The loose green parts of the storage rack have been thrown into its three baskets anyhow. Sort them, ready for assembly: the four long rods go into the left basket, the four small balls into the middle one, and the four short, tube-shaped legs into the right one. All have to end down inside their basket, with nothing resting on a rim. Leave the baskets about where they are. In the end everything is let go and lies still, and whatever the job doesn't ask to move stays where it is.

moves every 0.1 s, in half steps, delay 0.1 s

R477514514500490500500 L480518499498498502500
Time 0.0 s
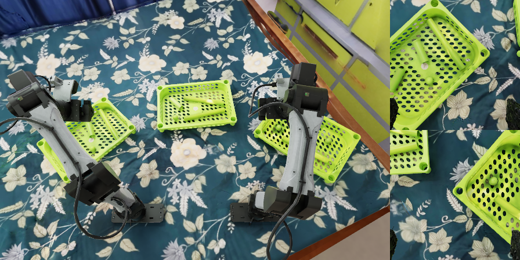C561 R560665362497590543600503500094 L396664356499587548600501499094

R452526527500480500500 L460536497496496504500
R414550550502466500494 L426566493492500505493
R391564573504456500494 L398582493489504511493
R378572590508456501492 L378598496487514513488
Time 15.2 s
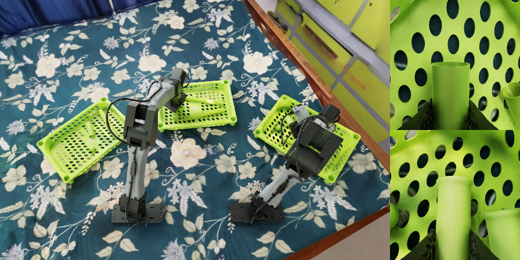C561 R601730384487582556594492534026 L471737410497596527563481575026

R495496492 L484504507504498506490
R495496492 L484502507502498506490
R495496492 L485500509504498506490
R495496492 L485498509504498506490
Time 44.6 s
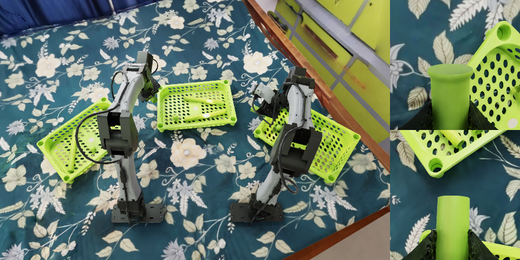C561 R560700382460588527553498585026 L447710406494595530573483566026

R625514394495504516490 L612522530501472492490
R617534400495508518490 L595550522498480496490
R612550407497512518490 L577570517498486498490
R579574427499512514490 L539582511498490502490
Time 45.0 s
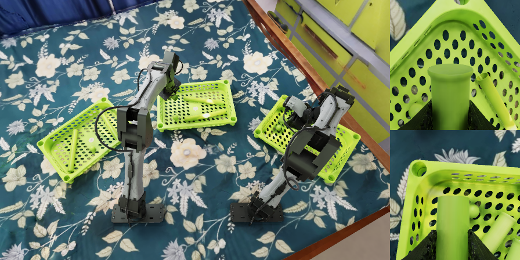C561 R587704369461587531560498580026 L468717411496596529566481572026

R548596441499512514490 L515580517504492500490
R513604463499506510490 L497572514506492502490
R495602484501502508490 L493564516506494502490
R492578493 L493546520508496503490
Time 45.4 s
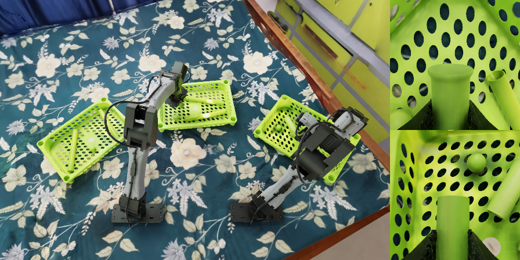C561 R598719361459585532565502576026 L472730410495596527565483574026

R494556496 L493534518508496503490
R492540493 L491524513506498502490
R489532489 L491522511
R485524487497502508490 L491516509
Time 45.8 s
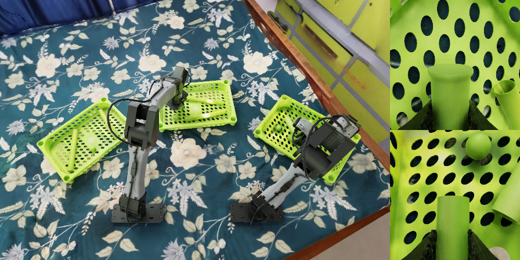C561 R599727362460585534565500576026 L473736412496596529564481574026

R483516485497502508490 L490512505
R481508483497502508490 L488508503
R481506481497502510490 L488506501
R479506481495502510490 L488506501
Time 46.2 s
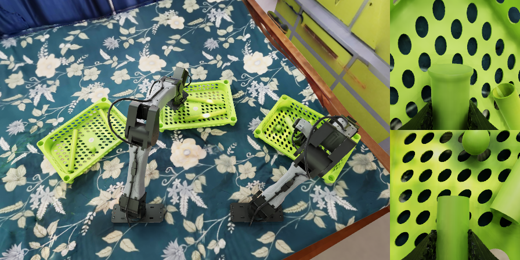C561 R599729363461585535564498576026 L473737412496595530564480574026

R477504480495502510490 L488506499
R477504480495502510490 L488506499
R479504481495502510490 L488506499
R479504481495502510490 L488506501
R479504481495502510490 L488504501
R477504480495502510490 L488504501
R477504480495502510490 L488504501
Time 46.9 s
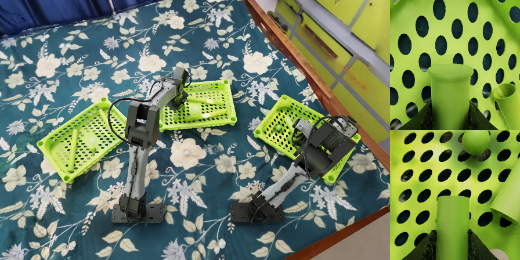C561 R599729363461585535564498577025 L473737412496595530564480574026

R481502481495502510490 L488504501
R483500483497502508490 L488504501
R483500485497502508490 L490504501
R481500485497502508490 L492504499
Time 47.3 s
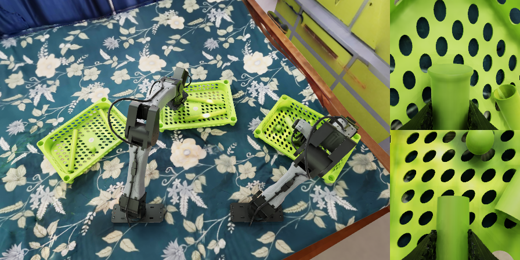C561 R599730362461585534564499577025 L473737412495595530564480574026

R483500485497502508490 L496504500
R483500485497502508490
R485500485497502508490
R483500487497502508490
R485500487497502508490
R483500487497502508490
R485500485497502508490
R485500485495502508490
R485500485495502508521 L498500500500500500521
R483500485495502508521 L498500500500500500521
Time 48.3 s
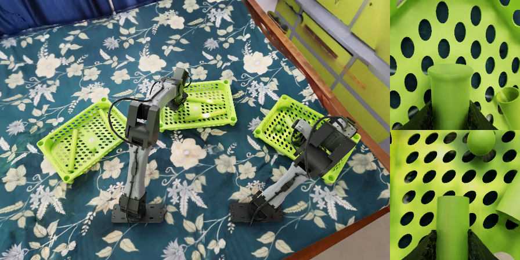C561 R598730362460585534564499577026 L472738412494595530564481575026

R485500485495502508518 L498500500500500500519
R485500485495502508500
R485500485495502508500
R485500485495502508500
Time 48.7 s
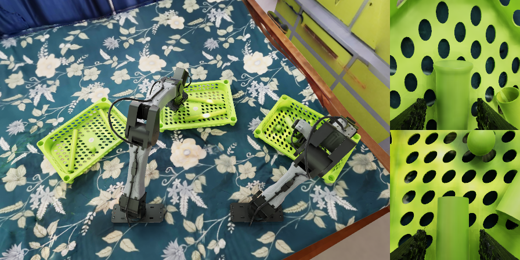C561 R598730362460585534564499577045 L472738412494595530564481575046

R487460487500502504500 L500448502504500498500
R489420489502502500500 L500398504508500497500
R515382487501504490500 L512372497506528502500
R545346491499506478500 L523350489502556506500
R593370486488506465506 L536360474499584512500
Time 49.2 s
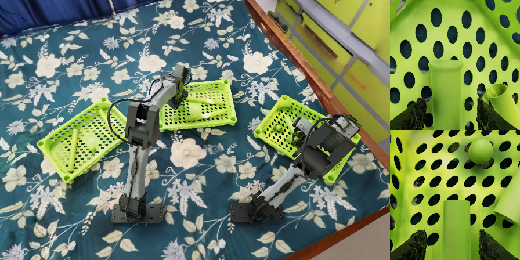C561 R599722363461585535564498577045 L472733414494595530567481572046

R620416470473508460506 L547378459495602514500
R631462459461506461506 L552408449491612513500
R635498455454506465500 L564428446489618513500
R617526458456504471500 L570448447489622509500
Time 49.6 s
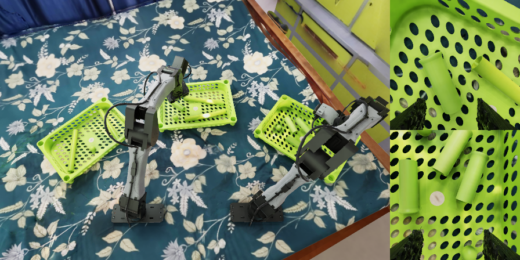C561 R619707365483593534565485574052 L474722412498596529592490538046

R599532461462502475500 L572466447489624509500
R562538468471500484500 L570474449491624507500
R538542474479500491500 L567476450494624506500
R520528477486500493500 L569478453496624502505
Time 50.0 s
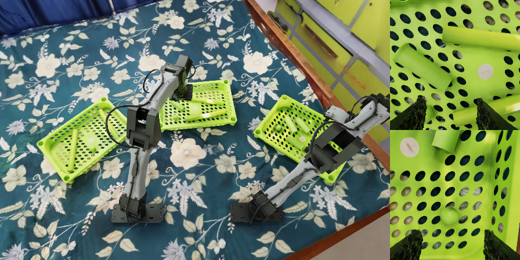C561 R633714364492598521564489576052 L480719408506597523599498484046

R515514483490500493500 L571484451496624502505
R515508485492502493500 L576490447498624500500
R515508485492502493500 L578494443500626498500
R515508487492502493500 L582504443500624494500
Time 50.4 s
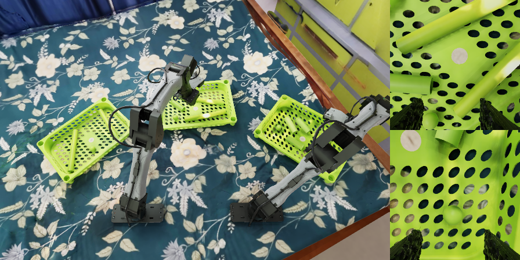C561 R633715363492598518564491576052 L487719406513598518576502435050

R515506487494502494500 L584512445503624492500
R515506487494502494500 L575528457499594492500
R513506487494502494500 L564534466497568490500
R513506487494502494500 L550520475497540490500
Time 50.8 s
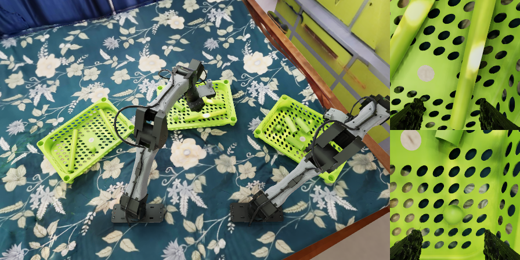C561 R633715363492598518564491576052 L495723402519598510535503406050

R513506487494502494500 L537502480497524488500
R515506489494502494500 L531490486499516488500
R515506489494502494500 L529490484497512488500
R513504489494502494500 L529490484497510488500
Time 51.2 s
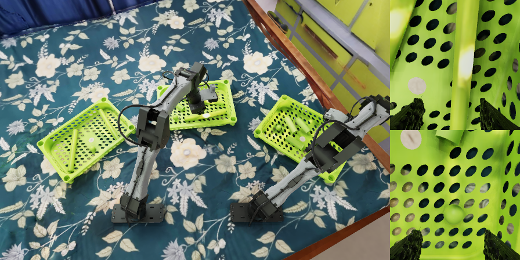C561 R633716362493598517564491576052 L497726402519598508525503403050

R513504491496502496500 L529490484495510488500
R511504491496502496500 L529490484495510488500
R511504491 L529488484495508488500
R511504491 L527488484495508490500
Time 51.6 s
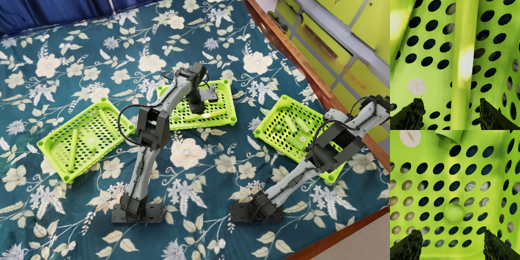C561 R634716362493598517564491576052 L497726402520598508524503403050

R511504491 L527490484495508490500
R511504491 L527488484495508490500
R509504493 L527488484495508490500
R506502494 L527488484495508490500
L527488484495508490500
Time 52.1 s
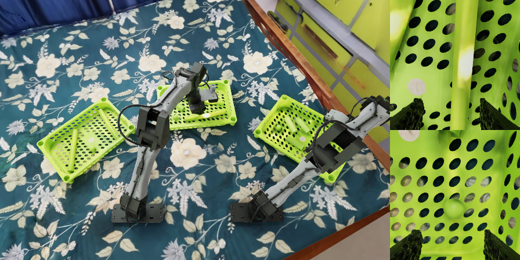C561 R635716361495599516564491576052 L497726402520598508524503403050

L527488484495508490500
L525490486497508490500
L521490489497506492500
L511492493498502496500
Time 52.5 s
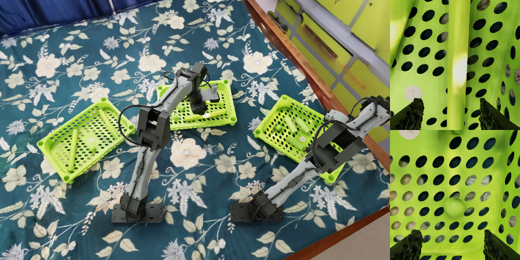C561 R635716361495599516564491576052 L500725401523597507522501402050

L504492496
L502494496
L502494496
L502494496
L502494496
L502494496
L500494496
L500494498
L500496498
L498494498
L498494498
R502520502 L488514497496498498500
R504542504 L478532497496496496500
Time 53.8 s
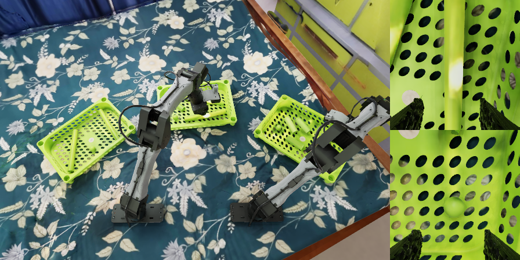C561 R635716361495599516564491576052 L501725401524597506521501402050

R502560506 L482552497494498496500
R501566510 L490558501
R503556514 L501536518507500492500
R503544516 L503534520506500494500
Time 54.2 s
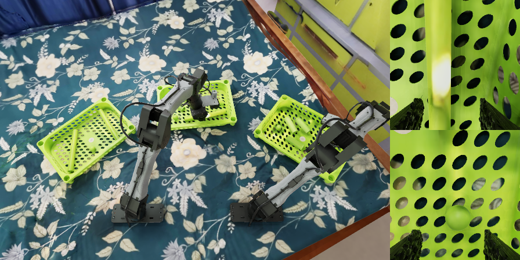C561 R635724361494599515565492576052 L500733397524597501521496402050

R503530514 L501534516
R499526512 L499534512
R497518508 L495530508
R495514508 L496524504
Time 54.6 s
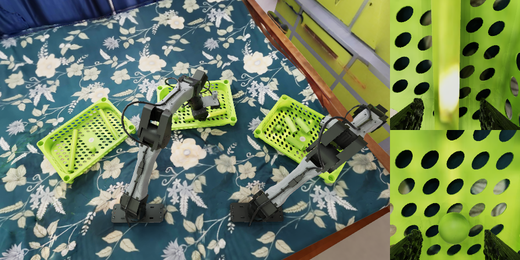C561 R636729361496599516564491576052 L501736399526597503520498402050

R495510508 L494518504
R494508506 L494518502
R492508505 L492518501
R492508505 L492518501
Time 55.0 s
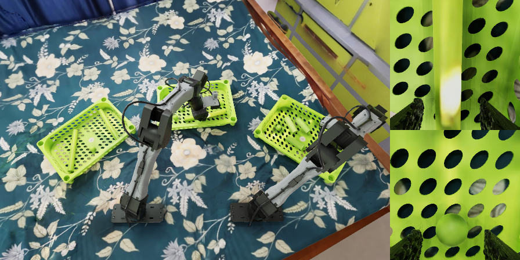C561 R636729362496599516564490576052 L501736400526596504520498402050

R492508505 L492518501
R492508505 L492518499
R492508505 L492518499
R492508505 L492518499
R492508505 L492518499
R492508503 L492518499
R492504503 L492516499
R494502504 L492516501
R496500504 L494512502
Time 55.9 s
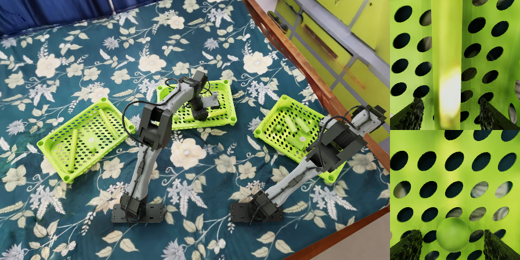C561 R636730362496599516565491576052 L501737399526596503520498402050

R496500504 L494510504
R496500504 L494510504
R496500504 L494510504
R496500504 L494510504
R496500504 L494510504
R496500504 L494510504
R496500504 L494510504
R496500504 L494508502
R496500502 L494506502
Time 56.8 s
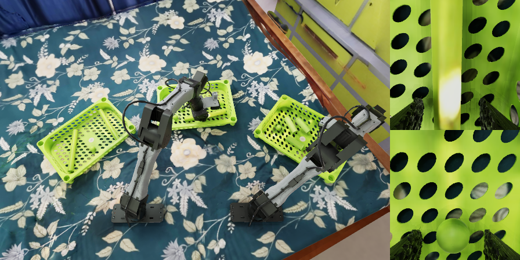C561 R636730362496599516565491576052 L501738399526596503520498402050

L494504502
L496502502
L496502502
L496502502
L496502500
L496502500
L496502500
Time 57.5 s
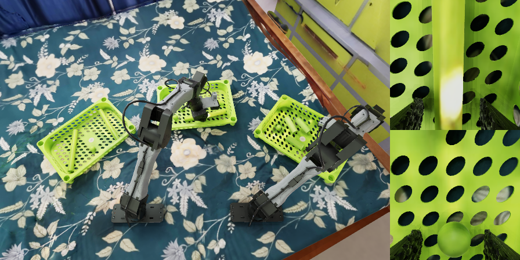C561 R635731362495599515565491576052 L501738400526596503520498402050

hold
hold
R498494504
R495490508
R495490508502500498488 L500500500500500500488
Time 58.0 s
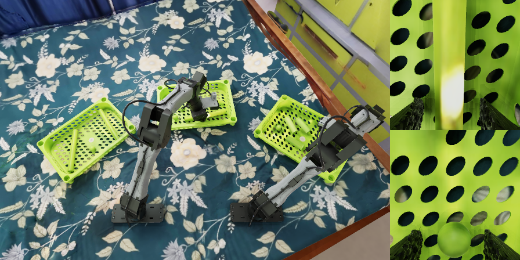C561 R635731362495599515565491576052 L501739400526596503521498402050

R498490506502498498488 L500498500500500500488
R498490504502498498493 L500498500500500500493
R500490502
R500490502
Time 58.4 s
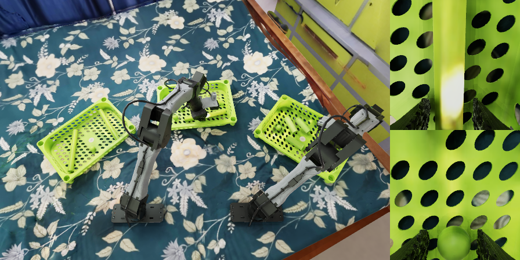C561 R635731363495599515565492576041 L500739400526596503521497402039

R502488502
R502488504502500498460 L500498500500500500461
R502488504502500498460 L500498500500500500461
R502488504502500498477 L500498500500500500480
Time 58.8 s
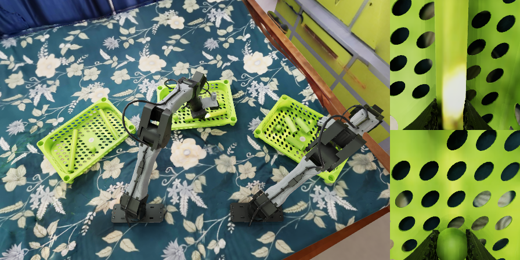C561 R635731363495599515565492576023 L500739400526596503521497402021

R502486504502500498477 L500498500500500500480
R502488504502498498477 L500498500500500500480
R502450504504498496490 L502458500502500498490
R504412504506498494490 L502418502504500498490
R498368506504498494490 L490356493508500497490
R490336503 L479306481508498495490
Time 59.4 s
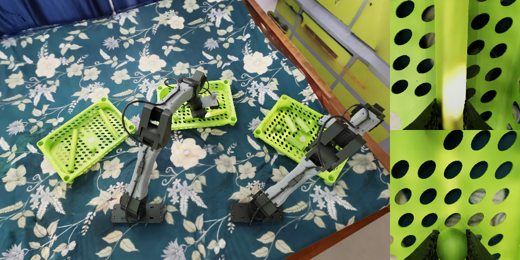C561 R636728364496599516565490576024 L501735400527596504521498402021

R444328504502494500490 L436308466506490498490
R395336505500492504490 L400310463508480499490
R347376512495490508490 L359352452508470501490
R330402523496490506490 L336400441504464502490
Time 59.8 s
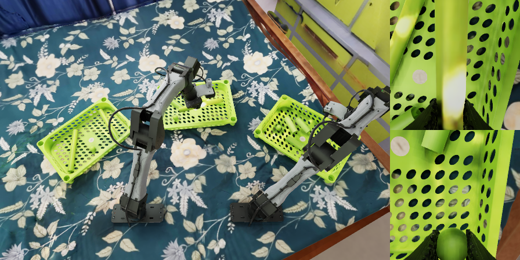C561 R631708368498598519562486577024 L492713400528596509526502403021

R328436527496492506490 L328448432502458504490
R334466523493494508490 L335468445508456505490
R344486522493498508490 L341472455514452505490
R352488526496500504490 L342468467520448505490
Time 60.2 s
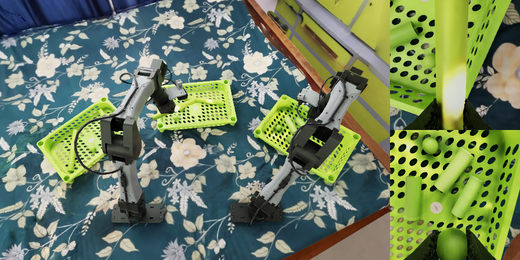C561 R603700375493598517555490583024 L464708387525597509546497411021

R357484535500502500490 L337464473523442510490
R363478545504502498490 L336466471523440512490
R364492549502504498490 L334470469521436513490
R366508549496504500490 L332472467519434513490
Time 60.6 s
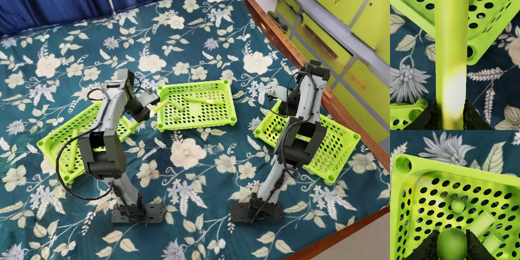C561 R576701381488599511550496587024 L438708379519596519569501428021

R366510549496506500490 L330472467515432515490
R366510551496506500490 L330472465515432515490
R368508559498506498490 L330488463509432515490
R367500563502504498490 L330502459503432512490
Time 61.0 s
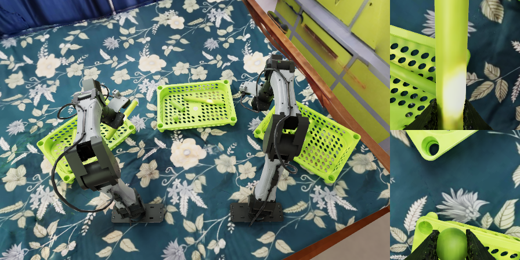C561 R551704388487599506547501588024 L411708371508596526590504456021

R368506559502504498490 L330504459503434514490
R370518553500504500490 L328506458501436514490
R383546544498502498490 L330524463501440514490
R393570539498502498490 L330532467503444516490
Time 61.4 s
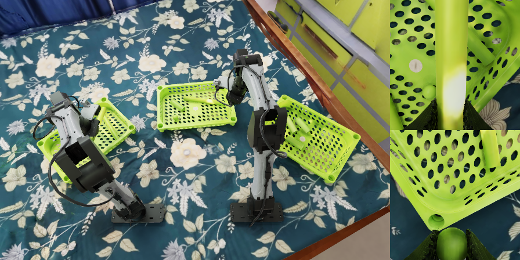C561 R527707397486599507543500590024 L386711361498597525599505487021

R432592532500502498490 L359554481505456516490
R462600536506502498490 L388572493507468518490
R490592531508504499490 L429578507507480516490
R500588528508504499490 L459584507505488514490
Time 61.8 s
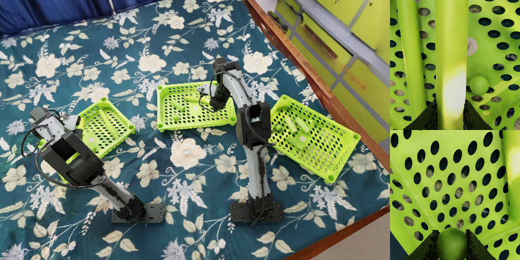C561 R514722398487599501541504591024 L368723355492597524599507508021

R504568528510504499490 L471564512503492514490
R506552526510502501490 L471542512505492514490
R506536526510502501490 L469522512505492516490
R507530522508502501490 L473516508503492514490
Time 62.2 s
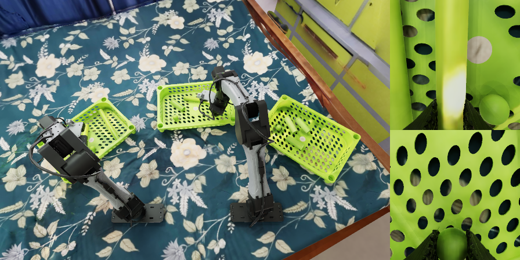C561 R514732399487599502543504590024 L367736356491597524599507509021

R505524518 L478508505501492512490
R507518513 L480504503501492510490
R507514511 L484498499499492508490
R507512509 L484498499499492508490
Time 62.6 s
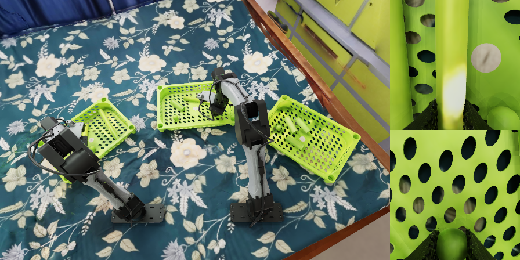C561 R514734400487599505543502590024 L365737357489596526599509509021

R507510509 L486498497499492508490
R508510507 L486498497499492508490
R506510504 L486498497497492508490
R506508504 L486496497498492506490
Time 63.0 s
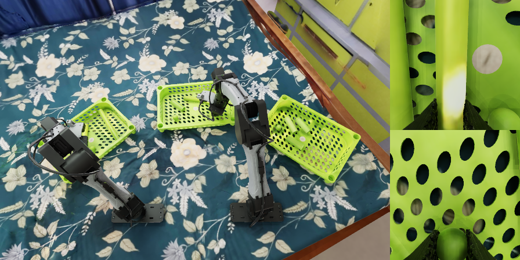C561 R514734400486599505543501590024 L365738357489596526599509509021

R506508504 L486496497497492508490
R506508504 L486496497497492508490
R506508504 L486494497497492508490
R506508504 L486494497497492508490
R506508504 L486496497499492508490
R506506504 L486494497499492508490
R506502502 L486494497500492506490
R506498504 L486494497498492506490
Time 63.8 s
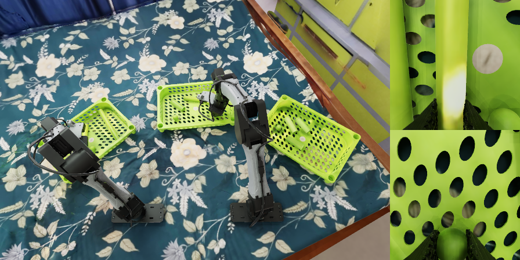C561 R514736401487599505543502590024 L365738357489596526599510509021

R506498502 L486494497498492506490
R506498502 L486494497498492506490
R506498502 L486494497498492506490
R506498502 L486494497498492506490
R506498502 L488494499500492506490
R504498502 L490494501500494506490
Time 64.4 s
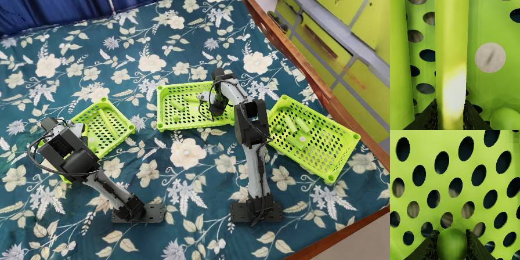C561 R514736401487599505543501590024 L365738356488596525599510510021

R504498502 L492494501502496504490
R504498502 L492494503
R504498502 L494494504
R504498502 L494494504
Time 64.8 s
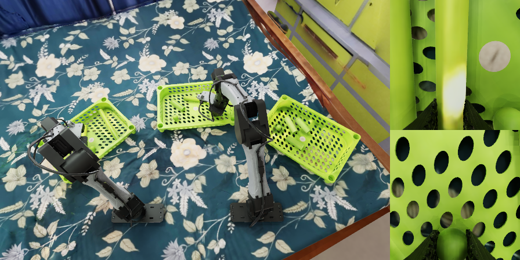C561 R514736401487599505543501590024 L365738356487596524599511512021

R504498502 L494494504
R504498502 L494494504
L494494504
L494494504
L496494502
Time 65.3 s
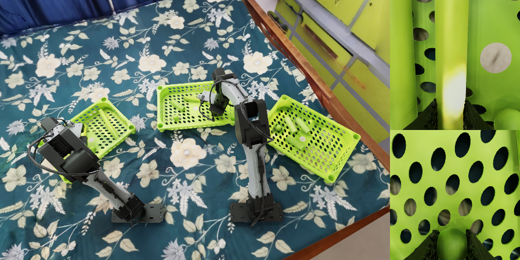C561 R515736401487599505543501590024 L364738356486596524599511512021

L498494502
L498496502
L498496500
L498496500
L498494500
L498496500
L498496500
L500496500
L500496500
R498498500500500500520 L500496500500500502520
R498498500500500500520 L500496500500500502520
R498498500500500500518 L500496500500500502518
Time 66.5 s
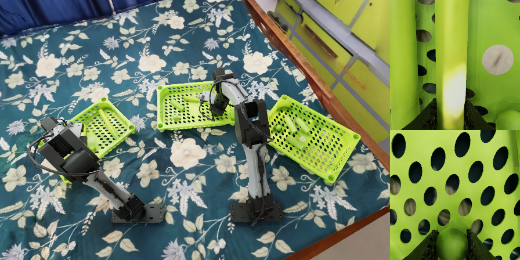C561 R515736401487599505543501590033 L364738356486596525599512512031

L500496500
L500496500
L500496502
R497470508 L500454504504500504500
R499442516 L498412506507500509500
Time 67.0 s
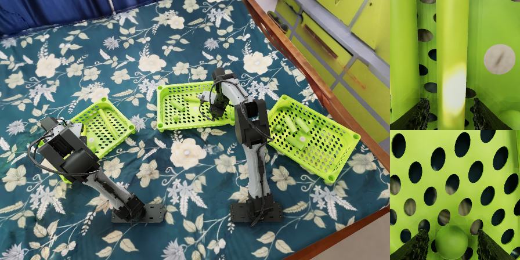C561 R514735401487599505543501590042 L364738356485596524598512513040

R474386522512506507500 L506382502506478502500
R453350513517514513500 L512358501506458494500
R408378496520522525508 L528376494505432486507
R365400485526526538508 L555410486502418476507
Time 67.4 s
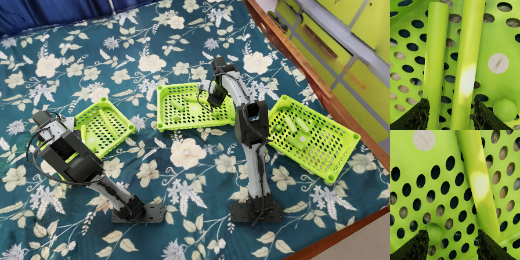C561 R511722409484598515547494588044 L361724357479594527596514525042

R335430485529526550509 L580448475498408470508
R322452500530528558506 L586464472498402470505
R346498522524526554505 L580488475500402476507
R371530537517524547500 L572510477501404480500
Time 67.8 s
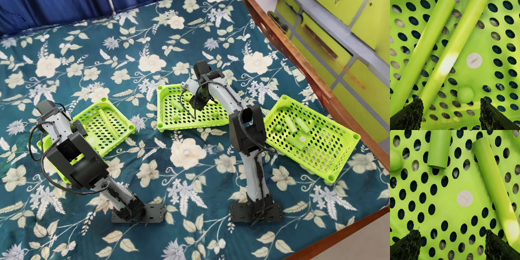C561 R490718404472593525557495582055 L372717357481596520578503562052

R405530542514516537500 L552546475495428484500
R427534541510508527500 L532572478489454485500
R452528525505502516500 L513552487491474491500
R465510514503500512500 L504534496494488498500
